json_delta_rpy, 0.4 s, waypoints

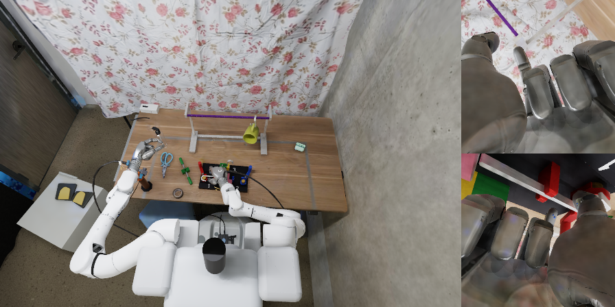R 450 111 48, 19 30 -94, -98 11 -16, 27, tips -61 -143 236, -58 -180 237, -29 -143 139, -8 -144 135, 11 -149 126. L 479 344 349, 44 -85 -28, 80 52 -30, 21, tips -63 151 219, -61 181 220, -33 154 124, -12 156 120, 8 162 113. Camera -193 -43 1420, 51 2 -86, 5 -100 0

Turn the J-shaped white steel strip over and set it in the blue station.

{"right": {"position": {"x": 1.1, "y": 0.9, "z": -6.7}, "rotation": {"roll": -0.4, "pitch": 0.7, "yaw": -0.1}, "grip": 0.00, "thumb": {"thumb_x": 7.3, "thumb_y": -11.8, "thumb_z": -5.1}, "index": {"index_x": 5.5, "index_y": 15.3, "index_z": -5.4}, "ring": {"ring_x": -0.1, "ring_y": -0.1, "ring_z": -0.2}}, "left": {"position": {"x": -0.1, "y": -0.1, "z": -0.1}, "grip": 0.25, "thumb": {"thumb_x": 0.4, "thumb_y": 0.9, "thumb_z": -0.3}, "index": {"index_x": 0.1, "index_y": -0.2, "index_z": -0.1}}}
